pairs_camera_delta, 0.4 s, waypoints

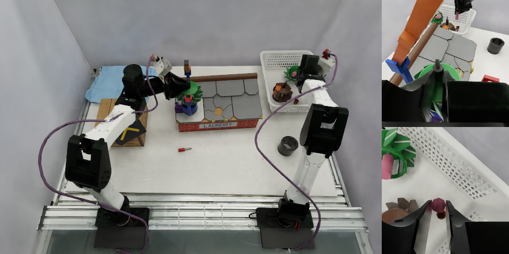R 523 -184 1060, 60 -18 78, 66 66 -35, 21. L -18 -159 865, 94 -31 17, 35 80 -48, 15. Camera 958, -4 -51 -86

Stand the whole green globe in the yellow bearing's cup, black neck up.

R: position x=-10 y=-3 z=-13 rotation rx=+0.0 ry=-1.0 rz=-1.8 grip=+21 | L: position x=+0 y=+4 z=+6 rotation rx=-0.5 ry=-1.1 rz=+0.1 grip=-15
